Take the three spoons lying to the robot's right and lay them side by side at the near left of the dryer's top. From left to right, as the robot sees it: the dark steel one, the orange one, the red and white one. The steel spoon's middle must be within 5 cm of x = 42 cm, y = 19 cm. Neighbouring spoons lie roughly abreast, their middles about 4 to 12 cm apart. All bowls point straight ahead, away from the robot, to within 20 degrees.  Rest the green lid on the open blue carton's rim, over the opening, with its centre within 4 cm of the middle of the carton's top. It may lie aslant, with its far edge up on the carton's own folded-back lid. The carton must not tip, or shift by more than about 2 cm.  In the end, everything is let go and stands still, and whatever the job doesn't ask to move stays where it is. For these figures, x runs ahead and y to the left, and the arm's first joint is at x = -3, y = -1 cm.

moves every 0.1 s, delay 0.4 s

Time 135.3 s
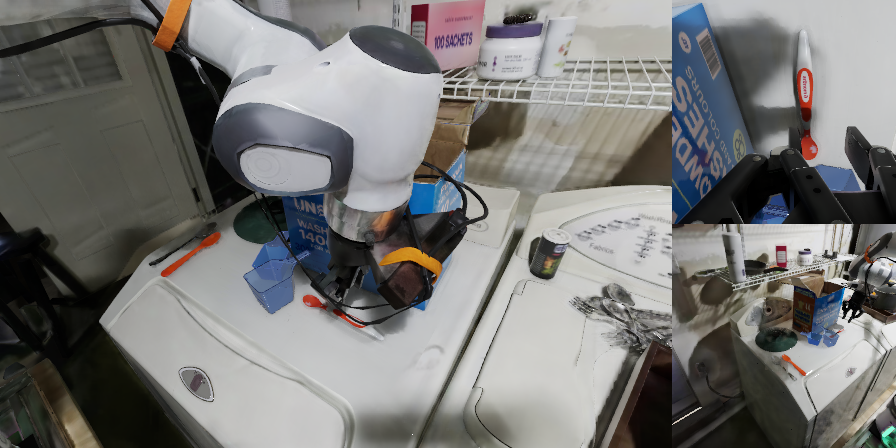C534 R499599345483595527435510425034e404480308

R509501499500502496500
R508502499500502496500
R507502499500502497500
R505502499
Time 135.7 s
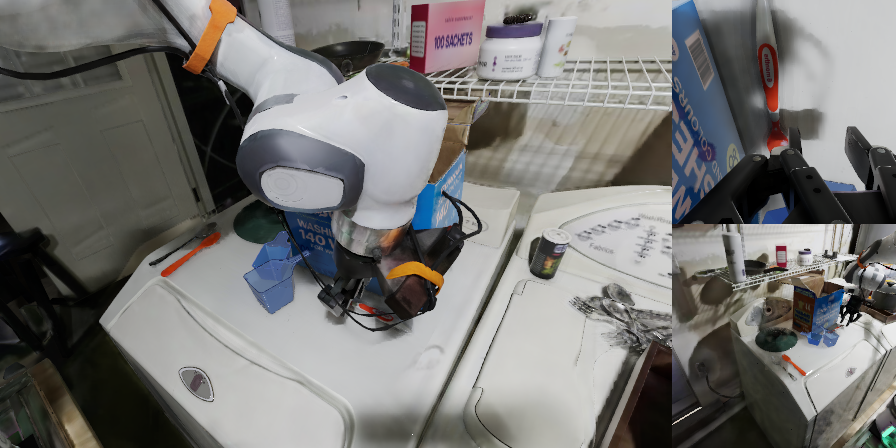C534 R499603346482595526436508423034e407482312

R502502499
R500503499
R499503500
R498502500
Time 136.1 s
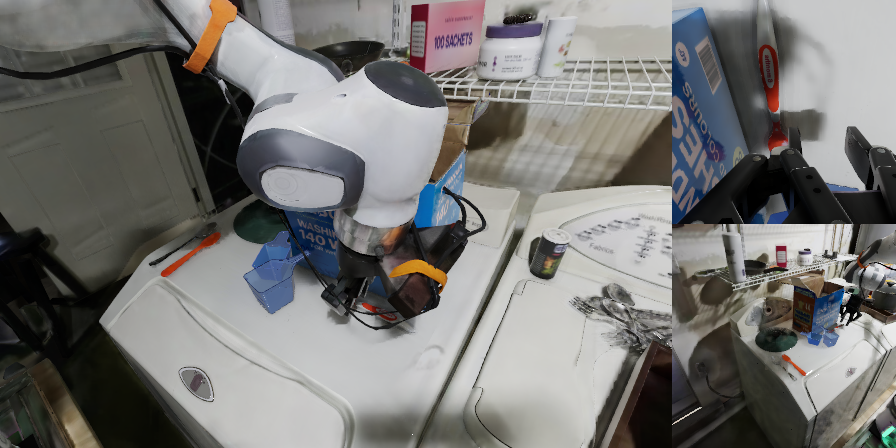C534 R501602346484595526436510424034e407482312

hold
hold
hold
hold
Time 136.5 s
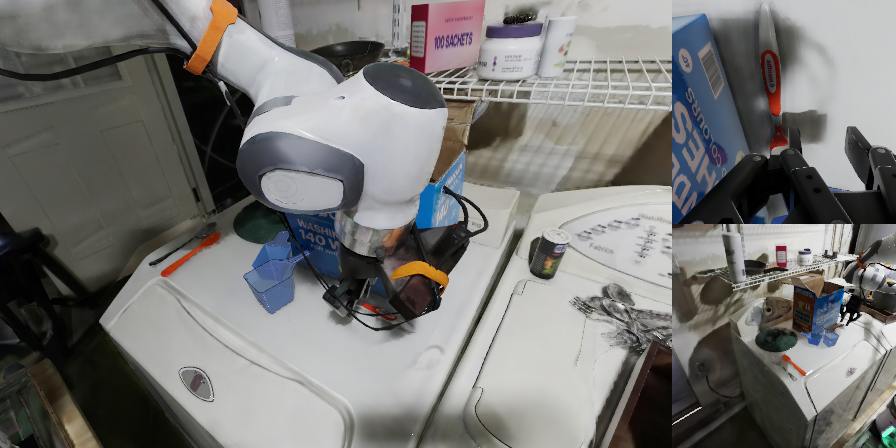C534 R501603345485595526436510424034e407482312

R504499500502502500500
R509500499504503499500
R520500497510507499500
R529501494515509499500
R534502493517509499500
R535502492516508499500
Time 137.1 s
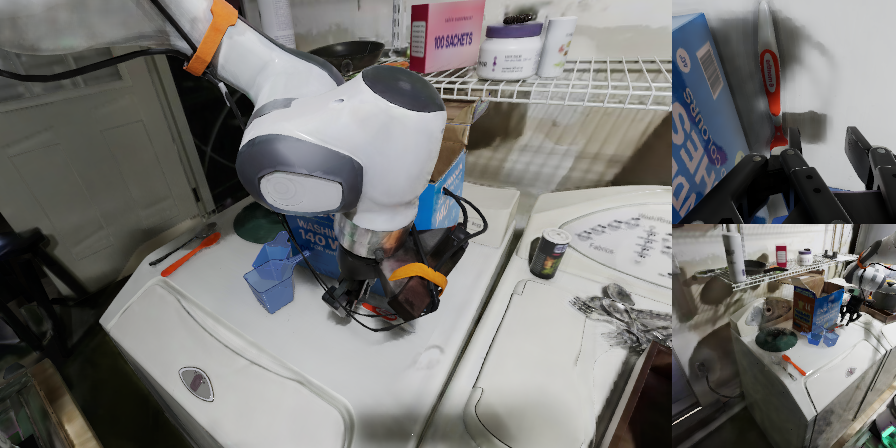C534 R502603346485595528434511426034e408482312

R528501497512505500500
R519500502509502501500
R511498506505499502500
R506497507503497502500
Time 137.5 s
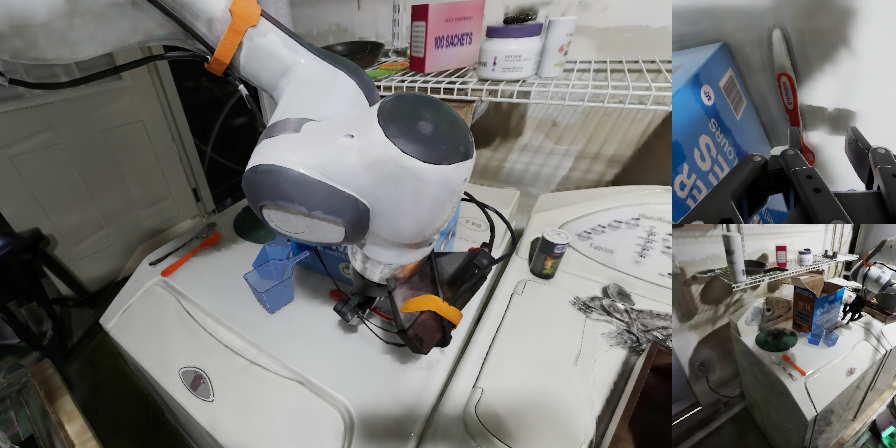C534 R510603343492589544426524438034e411483311

R503496507502497502500
R501496506502497501500
R501497504502497501500
R500497503502497501500
